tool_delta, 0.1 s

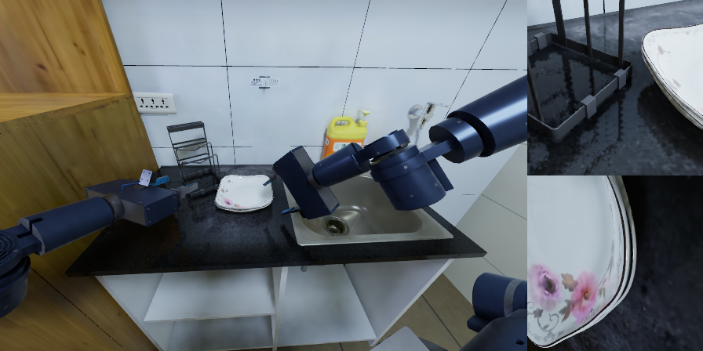R 40 325 409, -48 73 49, 53 69 -50, 92. L -227 273 401, 32 27 91, 94 -1 -33, 92. Base. Head -23 31. Camera 572, 1 52 85, 100 -1 0

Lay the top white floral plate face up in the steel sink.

R491501502501498500499 L500500500500500500500 E500500
